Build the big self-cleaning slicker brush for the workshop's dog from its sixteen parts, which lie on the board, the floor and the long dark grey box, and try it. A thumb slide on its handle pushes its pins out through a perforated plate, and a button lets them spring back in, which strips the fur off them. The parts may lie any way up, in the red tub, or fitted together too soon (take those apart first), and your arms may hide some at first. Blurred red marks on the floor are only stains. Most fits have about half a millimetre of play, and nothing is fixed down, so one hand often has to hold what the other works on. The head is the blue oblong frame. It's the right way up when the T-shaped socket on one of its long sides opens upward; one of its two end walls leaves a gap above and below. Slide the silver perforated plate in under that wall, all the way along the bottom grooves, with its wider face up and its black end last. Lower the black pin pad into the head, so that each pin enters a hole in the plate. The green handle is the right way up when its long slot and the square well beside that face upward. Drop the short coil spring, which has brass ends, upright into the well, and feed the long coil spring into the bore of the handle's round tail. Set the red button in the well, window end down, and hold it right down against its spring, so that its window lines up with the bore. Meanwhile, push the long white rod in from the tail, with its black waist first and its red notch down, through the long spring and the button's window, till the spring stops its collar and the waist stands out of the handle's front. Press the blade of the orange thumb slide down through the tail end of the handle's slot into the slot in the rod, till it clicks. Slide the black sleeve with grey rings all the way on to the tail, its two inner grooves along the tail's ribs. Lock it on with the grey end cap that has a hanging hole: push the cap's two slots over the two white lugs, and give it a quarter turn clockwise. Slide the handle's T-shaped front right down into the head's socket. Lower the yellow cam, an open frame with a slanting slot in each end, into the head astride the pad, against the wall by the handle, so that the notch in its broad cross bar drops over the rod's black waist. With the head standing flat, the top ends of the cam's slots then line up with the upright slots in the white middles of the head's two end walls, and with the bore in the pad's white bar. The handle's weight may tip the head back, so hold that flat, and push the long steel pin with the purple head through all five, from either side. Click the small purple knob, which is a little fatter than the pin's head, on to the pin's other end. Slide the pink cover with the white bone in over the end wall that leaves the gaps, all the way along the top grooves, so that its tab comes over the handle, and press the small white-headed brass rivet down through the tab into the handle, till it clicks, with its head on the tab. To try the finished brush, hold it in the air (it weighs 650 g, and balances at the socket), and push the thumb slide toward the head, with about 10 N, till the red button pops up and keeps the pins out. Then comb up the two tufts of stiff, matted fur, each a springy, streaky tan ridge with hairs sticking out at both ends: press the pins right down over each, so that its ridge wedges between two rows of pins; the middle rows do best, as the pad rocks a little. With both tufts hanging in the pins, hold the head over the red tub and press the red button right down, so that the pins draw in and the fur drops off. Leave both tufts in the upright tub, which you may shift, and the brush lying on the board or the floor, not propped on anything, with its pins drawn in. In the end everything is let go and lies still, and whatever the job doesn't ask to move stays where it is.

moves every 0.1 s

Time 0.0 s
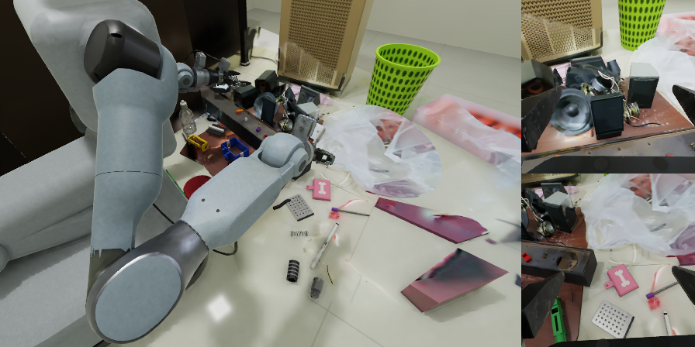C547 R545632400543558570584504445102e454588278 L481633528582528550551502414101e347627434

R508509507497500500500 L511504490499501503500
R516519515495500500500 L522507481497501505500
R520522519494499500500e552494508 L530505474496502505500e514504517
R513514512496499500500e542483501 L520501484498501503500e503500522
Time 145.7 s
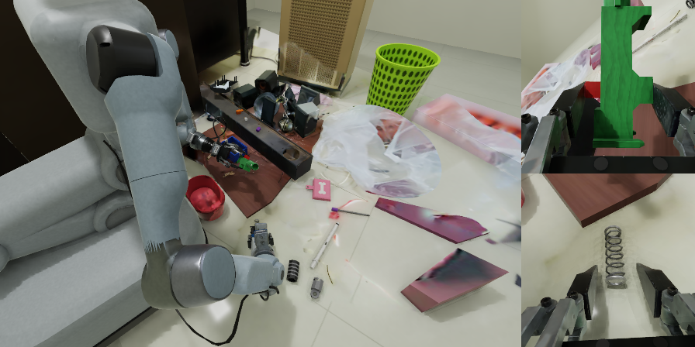C547 R498722380492562578599500511040e466600288 L484679436590516459459563435057e397592505

R498501498
hold
R499501499499501500460
R500500500499501500460
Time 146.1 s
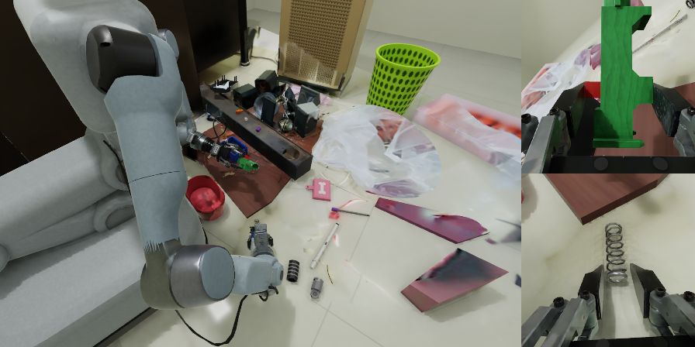C547 R497722380492563577599500510023e466599288 L484679436590516459459563435057e397592505

R499499500500500500473
R500499500500500500482
R500500500500500500482
R500500499500500500482
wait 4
R500491500 L507502495496500506490
R500483500 L514504490493499511490
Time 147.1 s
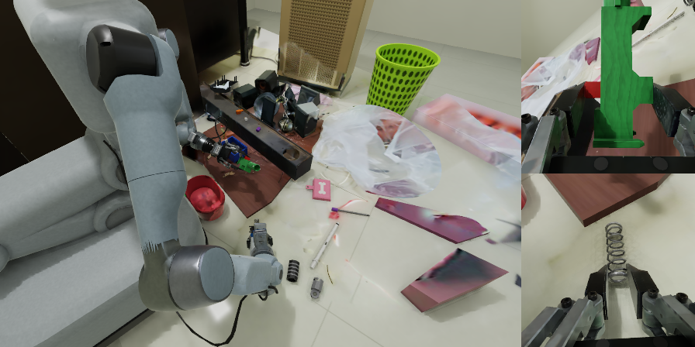C547 R497720380492563577600500510019e466597287 L486681436589521459455558432057e398591506

R503472502500498499490 L518498486492499510490
R504465503499496498490 L517497486492500509490
R505467504499497497490 L513498490494500507490
R508469508497494495490 L514498491495499507490
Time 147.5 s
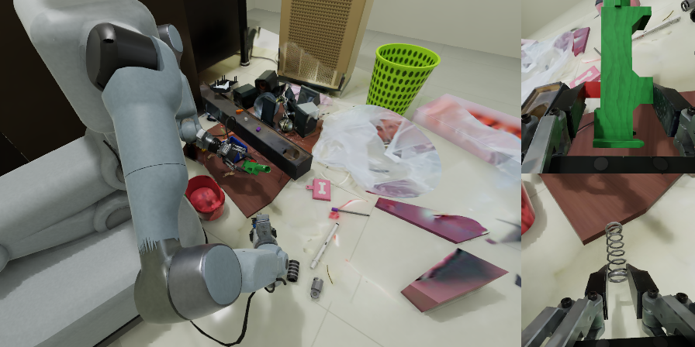C547 R500708380491566575599497514019e471587281 L492683432586529458449544426057e402589506

R510470508495490494490 L514500488494499509490
R514471510497491494490 L514498489494500506490
R513472510496491494490 L514498490494500506490
R513470509494490493490 L515501490494499509490
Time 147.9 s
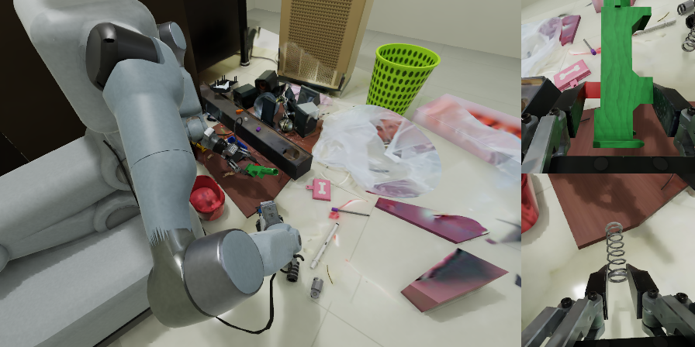C547 R504699382488571569596491526019e478578280 L496685429583535457446533423057e405587506

R514472509496492493490 L515498491495500507490
R512473510497491493490 L509495494497500502490
R513472508495490493490 L503497499e496502501
R514473509496491494490 L501498499
